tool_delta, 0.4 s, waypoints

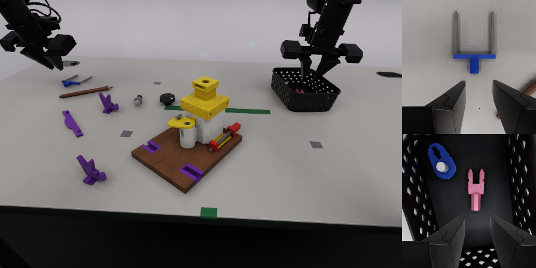R 308 229 579, 1 99 13, 99 1 -12, 28. L -422 228 624, 7 95 31, 98 -1 -20, 30. Camera 301, 1 60 80, 100 -2 0

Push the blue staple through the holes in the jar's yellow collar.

R500500500500500500499 L501497562501500501499
